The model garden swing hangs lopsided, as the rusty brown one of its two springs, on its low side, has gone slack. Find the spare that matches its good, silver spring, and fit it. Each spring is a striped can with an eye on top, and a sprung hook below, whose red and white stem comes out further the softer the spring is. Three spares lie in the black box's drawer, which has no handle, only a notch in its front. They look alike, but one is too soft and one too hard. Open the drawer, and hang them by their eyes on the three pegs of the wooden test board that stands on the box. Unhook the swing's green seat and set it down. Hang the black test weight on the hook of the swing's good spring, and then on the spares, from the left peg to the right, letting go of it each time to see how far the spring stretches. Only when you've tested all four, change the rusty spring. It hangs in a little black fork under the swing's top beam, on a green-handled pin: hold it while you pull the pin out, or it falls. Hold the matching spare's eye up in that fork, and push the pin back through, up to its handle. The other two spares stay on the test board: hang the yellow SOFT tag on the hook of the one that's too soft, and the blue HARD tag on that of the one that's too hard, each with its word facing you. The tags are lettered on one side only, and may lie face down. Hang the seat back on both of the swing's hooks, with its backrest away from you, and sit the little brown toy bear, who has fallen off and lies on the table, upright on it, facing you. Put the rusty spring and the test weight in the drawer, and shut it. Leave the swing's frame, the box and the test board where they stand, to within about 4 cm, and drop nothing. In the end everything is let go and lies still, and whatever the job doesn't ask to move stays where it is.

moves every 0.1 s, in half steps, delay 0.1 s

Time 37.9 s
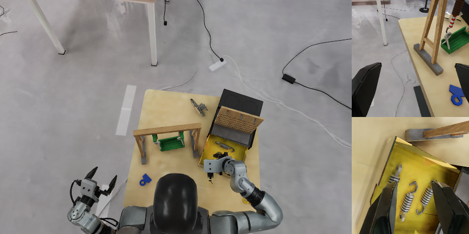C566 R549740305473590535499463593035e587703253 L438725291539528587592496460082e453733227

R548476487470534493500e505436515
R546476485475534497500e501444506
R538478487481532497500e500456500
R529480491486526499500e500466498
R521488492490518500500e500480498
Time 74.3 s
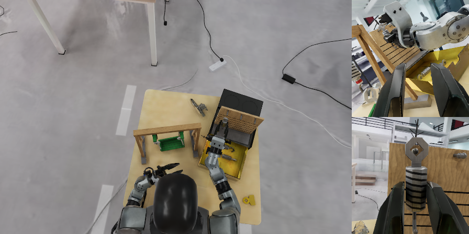C566 R558718345531469590594494465020e561732258 L512733298592479533539549422026e458739240

R499498504
R494494503
R493494503
R493494503
R493494503
R493494503
R493494503
R493494503
R493494503
R493494503
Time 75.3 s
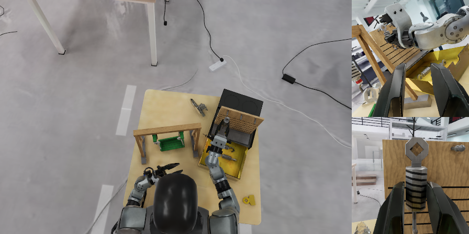C566 R559718346533470590594498465020e561732259 L512733298592479533539549422026e458739240

R494498501
R494498501
R494498501
R494498501
R494498501
R494498501
R494498501
R494498501
R496498501
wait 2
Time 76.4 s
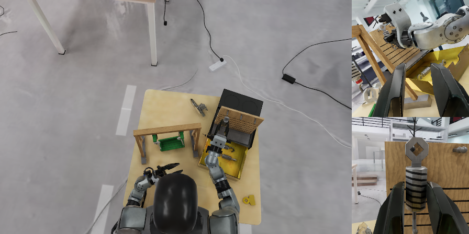C566 R558718346533470590594498465020e560732259 L512733298592479533539549422026e458739240

hold
R499498504
R497498507502496500490
R500500508
R501500508502498500490
R501498508504498499490
R503500507
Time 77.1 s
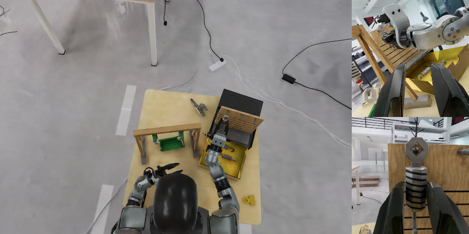C566 R558717347531469590594499467020e560732260 L512733298592479533539549422026e458739240

R503500504
hold
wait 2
R502500502
R503500504
R503500506
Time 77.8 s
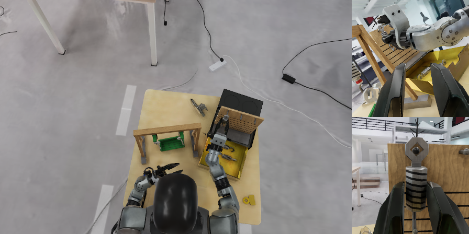C566 R558717348530468590595499468020e560731261 L512733298592479533539549422026e458739240

R503502507
R503502507
R504502509
R504502509
R504500509
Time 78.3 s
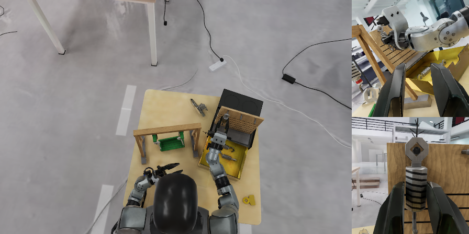C566 R559717350531468590594499467020e560731263 L512733298592479533539549422026e458739240

R503500506
R503502506
R503502506
R503502506
R503502504
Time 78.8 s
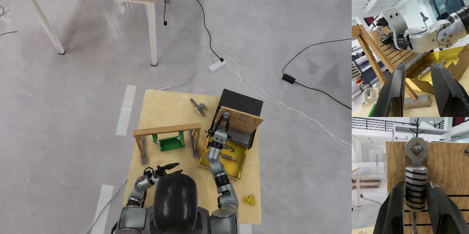C566 R559717351530468590595499467020e559731264 L512733298592479533539549422026e458739240

hold
hold
hold
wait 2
R500500502500500500515
R500500502500500500515
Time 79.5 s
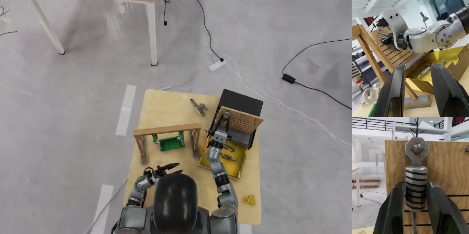C566 R559718351530468590595499467021e559730264 L512733298592479533539549422026e458739240

R500500500500500500512
R500504500
hold
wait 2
R499504492
R495502487
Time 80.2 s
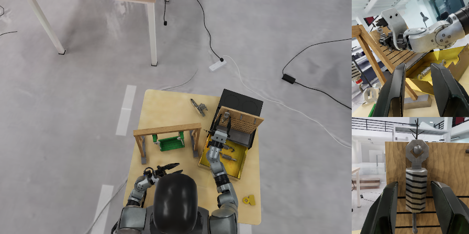C566 R559717352530467589595499467034e559731264 L512733298592479533539549422026e458739240

R492502477
R489502472498502502500
R488502470
R492502469496504503500
R494504469495506505500
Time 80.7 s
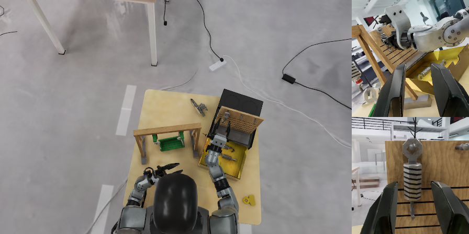C566 R558718346533469589594502466034e560732260 L512733298592479533539549422026e458739240

R496506466493510507500
R495506472493508507500
R499508474492510510500
R503510471490512512500
R504516469488514514500
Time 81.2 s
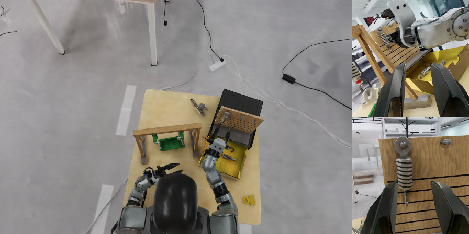C566 R558719340541476588591506459034e559734255 L512733298592479533539549422026e458739240

R503514471488512512500
R503514471488512512500
R502516469488514514500
R504518469487514517500
R503516471488514514500
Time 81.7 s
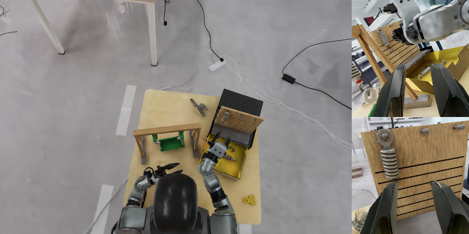C566 R560721334553487584585513449034e556735252 L512733298592479533539549422026e458739240

R503514473488512512500
R503514475490512510500
R504514477490510510500
R504514477492508510500
R502512479491508508500
